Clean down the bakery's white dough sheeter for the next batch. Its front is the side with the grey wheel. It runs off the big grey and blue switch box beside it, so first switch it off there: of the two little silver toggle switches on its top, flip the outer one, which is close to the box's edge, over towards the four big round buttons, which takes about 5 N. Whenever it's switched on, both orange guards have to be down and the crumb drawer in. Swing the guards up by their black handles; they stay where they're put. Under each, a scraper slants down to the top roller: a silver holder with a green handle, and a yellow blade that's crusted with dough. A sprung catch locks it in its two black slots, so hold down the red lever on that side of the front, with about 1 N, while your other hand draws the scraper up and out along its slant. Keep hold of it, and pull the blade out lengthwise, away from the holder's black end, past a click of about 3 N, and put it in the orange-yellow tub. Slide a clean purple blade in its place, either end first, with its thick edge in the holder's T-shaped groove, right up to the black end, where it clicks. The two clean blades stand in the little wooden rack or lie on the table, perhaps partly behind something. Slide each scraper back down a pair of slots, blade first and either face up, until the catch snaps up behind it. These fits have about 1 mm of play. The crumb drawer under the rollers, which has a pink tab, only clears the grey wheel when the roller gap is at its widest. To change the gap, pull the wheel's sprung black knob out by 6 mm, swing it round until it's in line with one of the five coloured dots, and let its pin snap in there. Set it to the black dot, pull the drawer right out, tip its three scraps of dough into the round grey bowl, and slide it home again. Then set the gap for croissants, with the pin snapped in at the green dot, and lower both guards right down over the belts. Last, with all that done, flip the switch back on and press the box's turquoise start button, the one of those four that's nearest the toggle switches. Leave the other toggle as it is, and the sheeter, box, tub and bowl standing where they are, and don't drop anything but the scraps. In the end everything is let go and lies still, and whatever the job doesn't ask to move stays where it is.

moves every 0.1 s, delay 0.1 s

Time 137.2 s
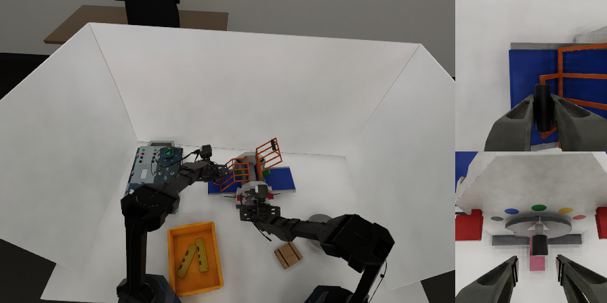C551 R534722357495577564600501507035 L492719389517592536597479507011

R501491508503501501500 L501501499
R501492507 L501501499
R500494506 L502500499
R500495505
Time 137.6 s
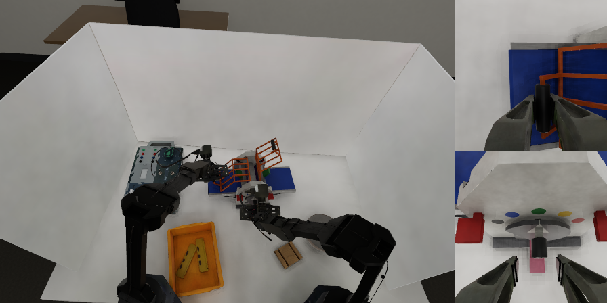C551 R534721358495576565600500507035 L492719389517592536597479507011

R500496504
R500498503
R500499502
L501501498
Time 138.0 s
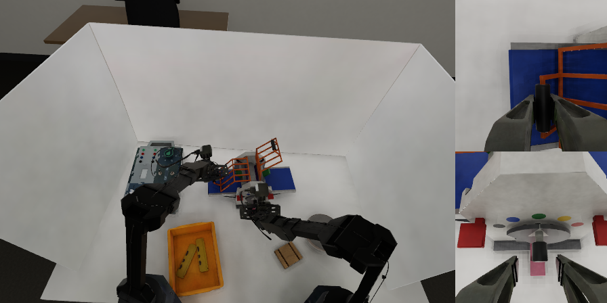C551 R534720359495575566600501507035 L492719389517592536597479507011

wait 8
R505487490500501500506 L501500499499500500532
R509473481501501500506 L501500499499500500532
R521453485503505500500 L497488497500500500524
R529442492504507500500 L487475496501499500506
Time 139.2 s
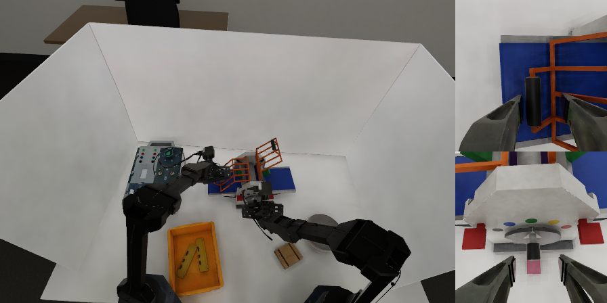C551 R537710357496573568600502504041 L495719386518592534598479506041

R538438501502511500500 L480464495501496500500
R542437508501514501500 L474460497501495500500
R536438518496515503500 L461472505496482498500
R526439524493513504500 L450485512490469496500
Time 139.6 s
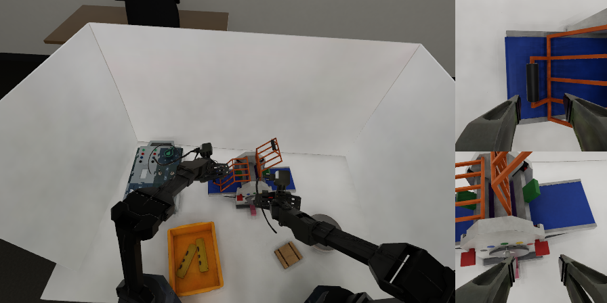C551 R550687359506571570600501491041 L491709383517593532597478513041

R516445524489509505500 L444492519488462495500
R511450522487506506500 L443495522488462495500
R502458521485500508500 L444498521488462496525
R497464521485497508500 L443499520488461497525
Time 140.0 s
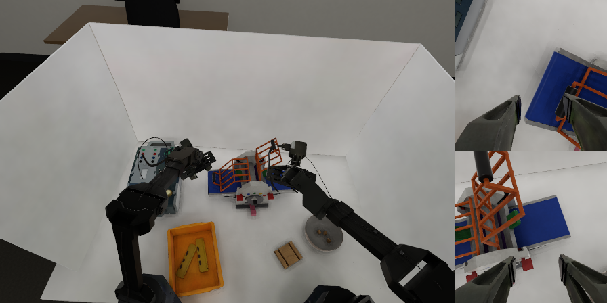C551 R556670366508579560598503483041 L477708388511597524582478553046

R491474525485494509500 L445499519488461498514
R487479528486491509500 L444498519489461498500
R484487532488489509500 L443497518490461499500
R484492535489489509500 L442496519490460499500
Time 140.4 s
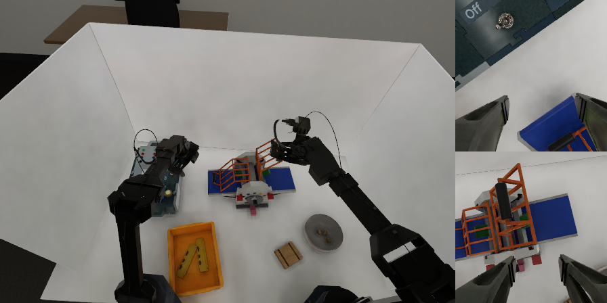C551 R555660375496589546599510489041 L462709394505599512546487588065

R481499537491486509500 L446496518490461500500
R479503538492484509500 L450497517490462501500
R482509529495489507500 L465496511495476501500
R486514519498494505500 L477496506499489501500
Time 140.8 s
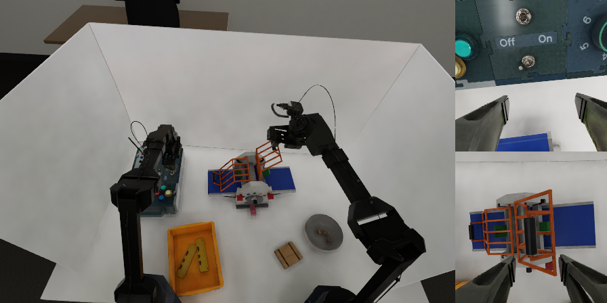C551 R550659387481592534598519503041 L449709400502600500503500600065

R489518513500497503500 L485496503500496501500
R490520511 L487496503
R493514508 L487495503
R495509504 L487495503
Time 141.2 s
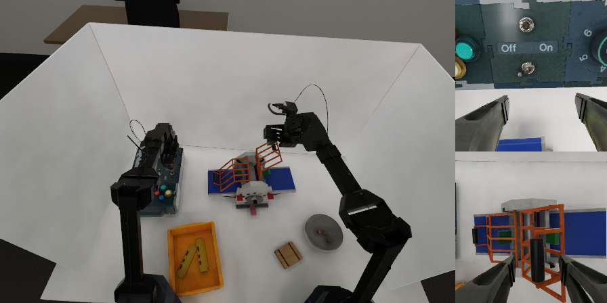C551 R547664392477592533597522505041 L447709401502600499499501600065

R496506501 L488496502
R496505500 L491498501
R495504500 L496499500
R496504500
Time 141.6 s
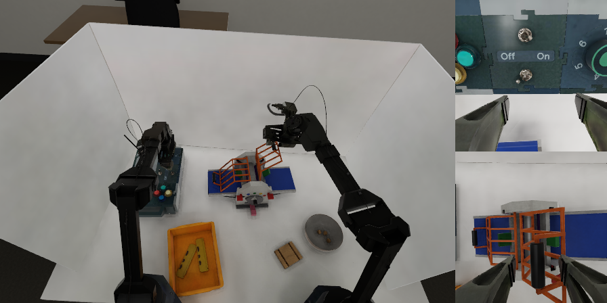C551 R547665393477592533597522506041 L444708401502600499497501600065

R497505499
R498503500
hold
hold
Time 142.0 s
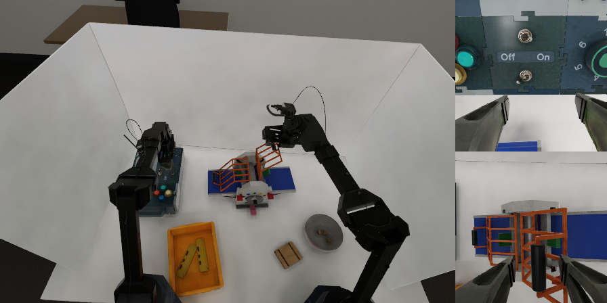C551 R546666393477592532597523506041 L444708401502600499497501600065

hold
hold
R499499499500500500460
R499499500500500500460
R500499500500500500473
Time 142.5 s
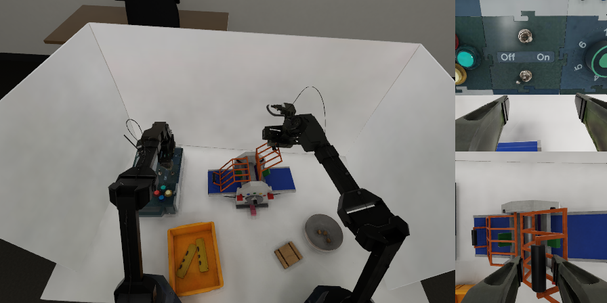C551 R546666393477592532597523506012 L444708401502600499497501600065

R499500500500500500488
R500500500500500500488
R500500499500500500488
R525508504500501500490
R551517507500502499490
R561528508
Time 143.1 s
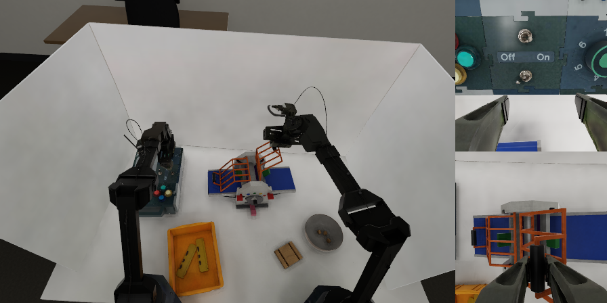C551 R550667393476591533597523507012 L444708401502600499497501600065

R558536507
R545541505
R537543505501501502490
R528549504
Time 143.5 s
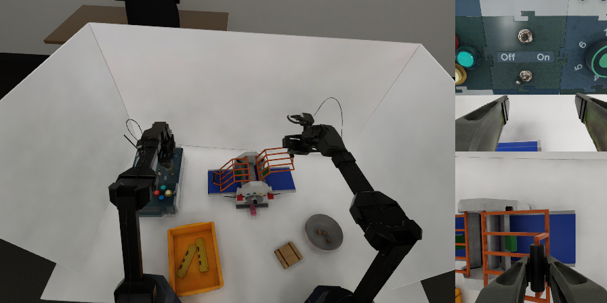C551 R568680394478592532598521507012 L444708401502600499497501600065

R522555503
R513559502
R505560502500500501490
R498554501
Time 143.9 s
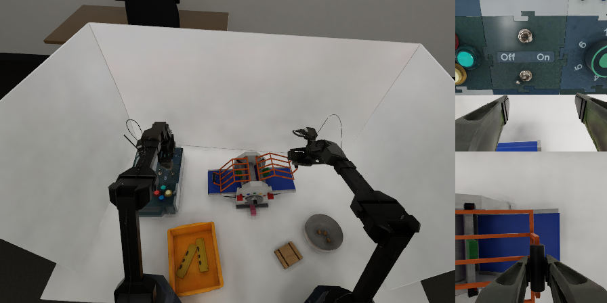C551 R576700395478592532597521507012 L444708401502600499497501600065

R493545501
R493531501
R493521501
R494514500
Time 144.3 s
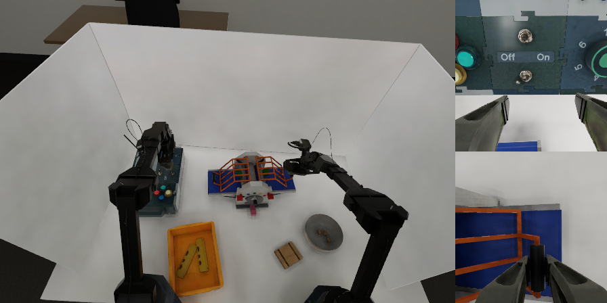C551 R575715394477592532597522507012 L444708401502600499497501600065

R496511501
R497506501
R499503501
R499502501
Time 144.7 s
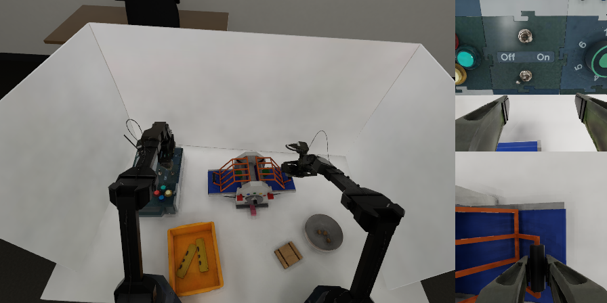C551 R574718394477592532597522507012 L444708401502600499497501600065

R499502501
R499502501
R499502501
R499502501
R499502501
R499502501
R499502501
R499502501
R499502501
R499502501
R499502501
R499502501501501500530 L502514498500501500500
R499502501501501500530 L502529497501502500500
R503488496501501500523 L502533497
R507475491500501500505 L501530498
R509462489 L500520498
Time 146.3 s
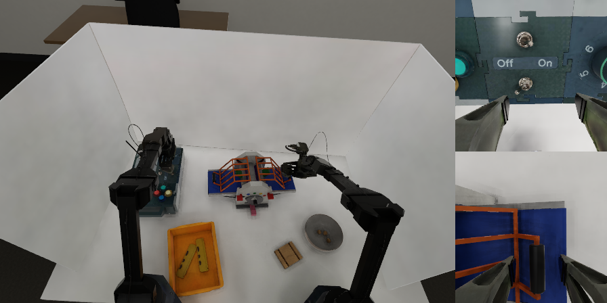C551 R574718394477592532597522507041 L444715401501600501497499600065

R511455490 L501513497
R510468494 L501507498
R508481498 L501506498
R507490499 L501506497
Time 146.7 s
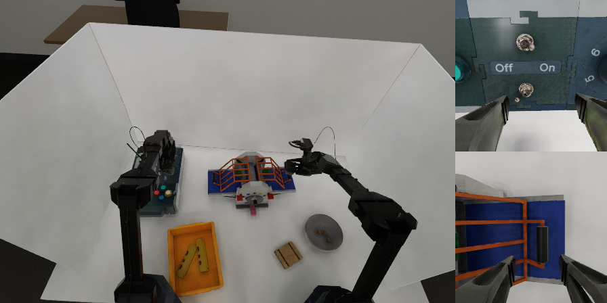C551 R574708390477592532597522508041 L444718401501600501497499600065

R506492500 L501506498
R506492501 L501505499
R505494501 L501503499
R504496500
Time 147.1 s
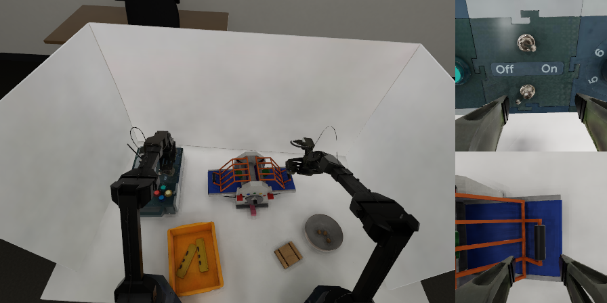C551 R576707390477592533597522507041 L444719400501600500498500600065

R501498500
hold
hold
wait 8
L500499500499500500460
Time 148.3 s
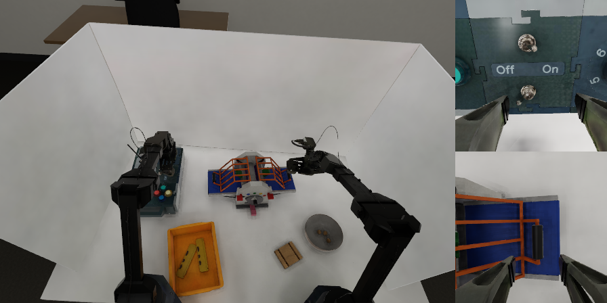C551 R576706390477592533597522506041 L444719400501600500498500600065

L499499500499500500460
L500499501500500500464
L499498504502500500483
L499498504502500500493
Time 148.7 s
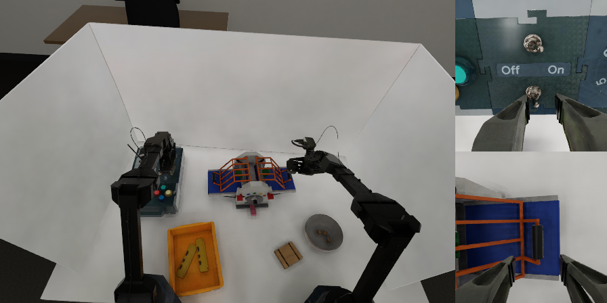C551 R576706390477592533597522506041 L444720399501600498498502600019

L499498504
L499499504
L500499504
L499480503
L498462502
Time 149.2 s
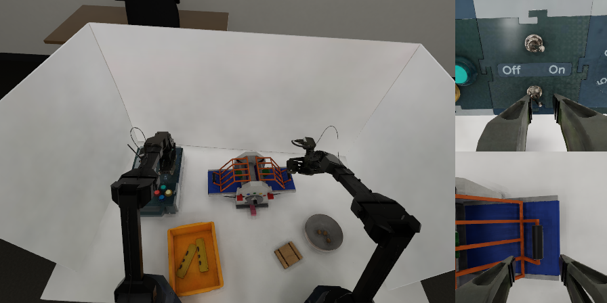C551 R576706390477592533597522506041 L444720399501600498498502600018

L494465489501500500482
L491474477501499500483
L487488467499499500495
L485495462
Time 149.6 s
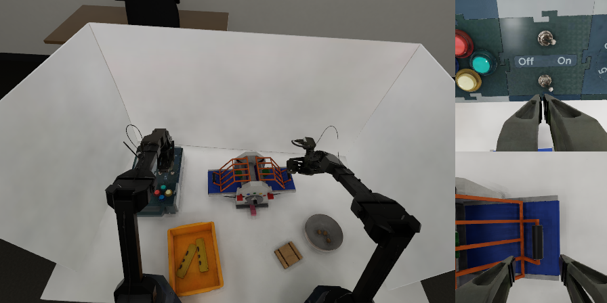C551 R576706390477592533597522506041 L443712392501600497499503600000

L485499460498499500500
L487501459
L491506472
L494511485
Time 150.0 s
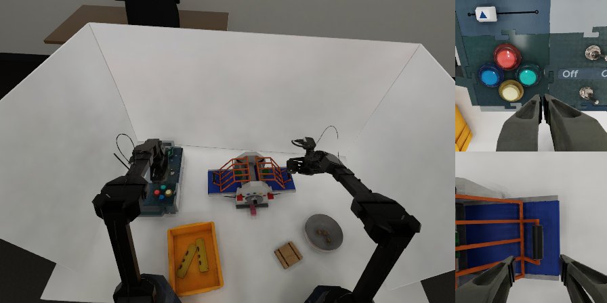C551 R576706390477592533597522506041 L439713380502600495499505600000

L496514494
L496515497
L497515498
L496516497
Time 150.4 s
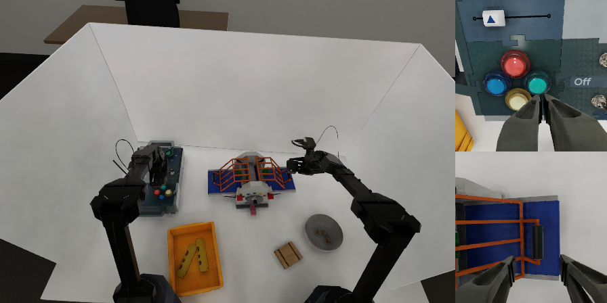C551 R576706390477592533597522506041 L439717379501600497499503600000

L496514497
L497514497
L497510497
L497507497
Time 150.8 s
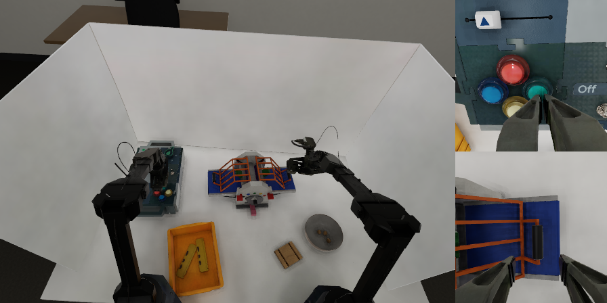C551 R576706390477592533597522506041 L439721379501600497499503600000

L497505496
L497505496
L497505496
L497505497
L497505496
L497505496
L497505497
L497505496
L497504497
L497505497
L497505497
L497490496
L497476496
L497455489
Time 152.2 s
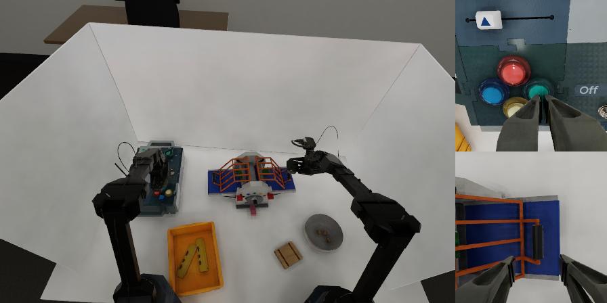C551 R576706390477592533597522506041 L439720377502600494499506600000

L497437486
L497451491501499500540
L497474497501499500540
L497489501501500500540
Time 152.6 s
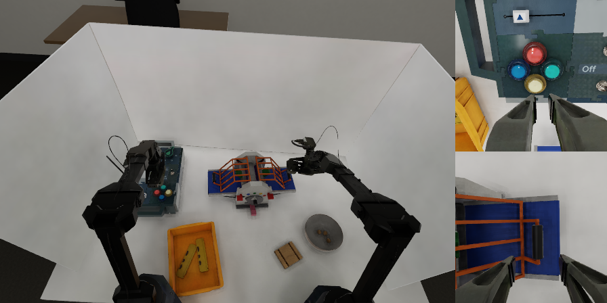C551 R576706390477592533597522506041 L439706374502600494499507600030

L497492503502500500520
L497492503502499500507
L497492503
L498494503
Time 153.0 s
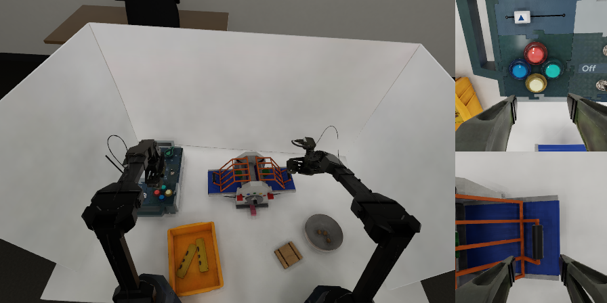C551 R576706390477592533597522506041 L439705374502600494499506600049

L499497502
hold
hold
hold
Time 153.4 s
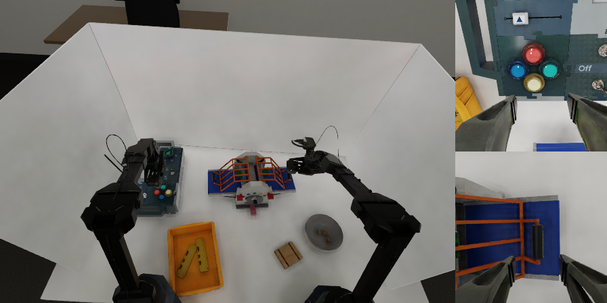C551 R576706390477592533597522506041 L438704374502600495499505600049

hold
hold
hold
hold
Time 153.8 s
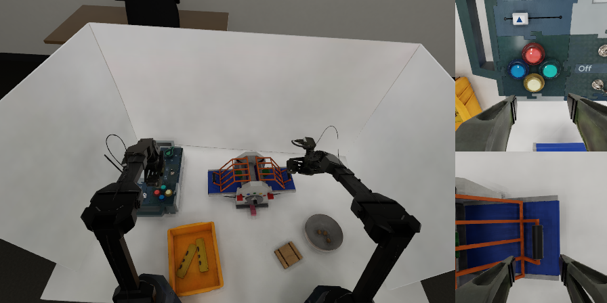C551 R576706390477592533597522506041 L438704374502600495499505600049

hold
hold
hold
hold
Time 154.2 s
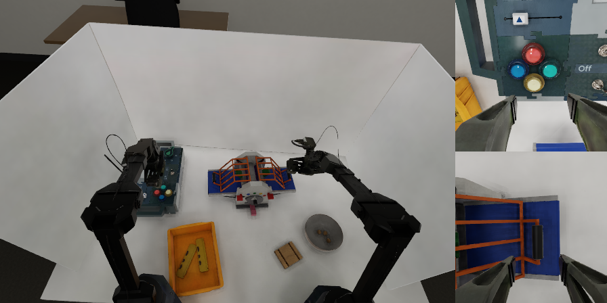C551 R576706390477592533597522506042 L438704374502600495499505600049

hold
hold
hold
hold
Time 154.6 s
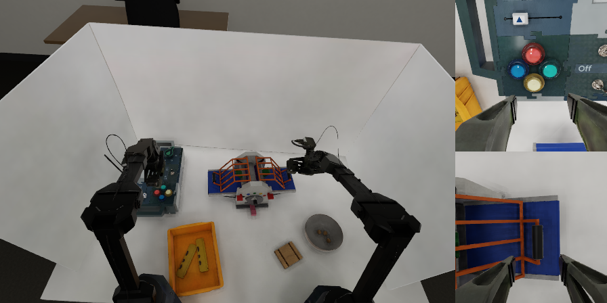C551 R576706390477592533597522506042 L438704374502600495499505600049

done
